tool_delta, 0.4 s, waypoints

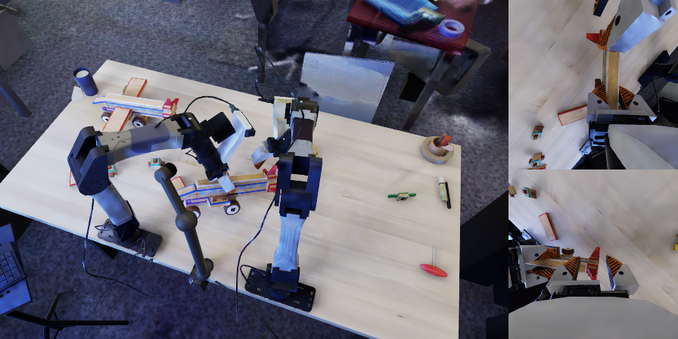R 50 915 592, -44 90 -2, 85 42 32, 71. L -78 906 516, 36 92 -15, 34 -28 -90, 31. Camera 1037, 0 85 53, 100 0 0

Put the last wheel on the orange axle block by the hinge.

R501498499500500500501 L506417474527502465469
